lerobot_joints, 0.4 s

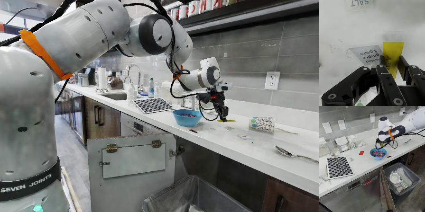R joints 1 53 0 -66 -17 136 47, 840 -18 43, 29 -19 -94, 58 82 1, 26. Camera 14 -430 290, 63 74 -21, 77 -64 3
{"j1.pos": 1.2, "j2.pos": 52.7, "j3.pos": 0.1, "j4.pos": -66.3, "j5.pos": -17.3, "j6.pos": 136.2, "j7.pos": 46.5, "grip.pos": 29}

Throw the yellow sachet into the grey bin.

{"j1.pos": -1.1, "j2.pos": 33.2, "j3.pos": -0.4, "j4.pos": -97.1, "j5.pos": -18.6, "j6.pos": 146.3, "j7.pos": 45.3, "grip.pos": 0}
